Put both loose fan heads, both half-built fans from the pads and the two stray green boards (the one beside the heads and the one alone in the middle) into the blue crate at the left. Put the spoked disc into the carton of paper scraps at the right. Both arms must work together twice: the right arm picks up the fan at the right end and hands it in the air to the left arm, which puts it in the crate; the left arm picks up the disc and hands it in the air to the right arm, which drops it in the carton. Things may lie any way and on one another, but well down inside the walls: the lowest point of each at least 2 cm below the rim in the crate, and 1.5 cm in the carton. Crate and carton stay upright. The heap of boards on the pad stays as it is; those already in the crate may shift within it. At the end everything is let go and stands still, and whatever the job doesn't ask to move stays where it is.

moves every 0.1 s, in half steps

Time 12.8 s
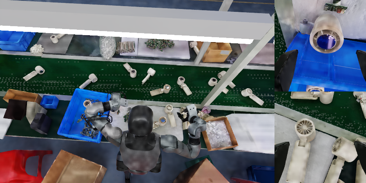C560 R582742353473562574594500534082e584737288 L464760366479597508495508400073e442707334

L499502503500508504500e504488503
hold
L502504499
L504500503
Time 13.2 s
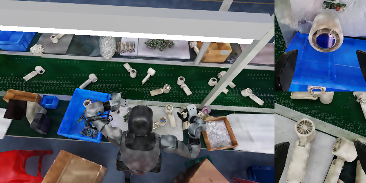C560 R582742353473562574594500534082e584737288 L463760365477597508494506400073e443705334

L504500503
L504500503
L504500503
L504500503
L504500503
L504500503
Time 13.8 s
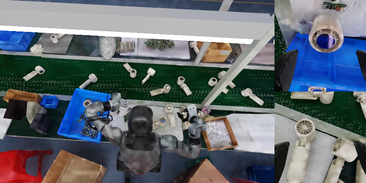C560 R582742353473562574594500534082e584737288 L463760365477597508493506400073e443706334

L503498501
L503498501
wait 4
L500516500
L496532502
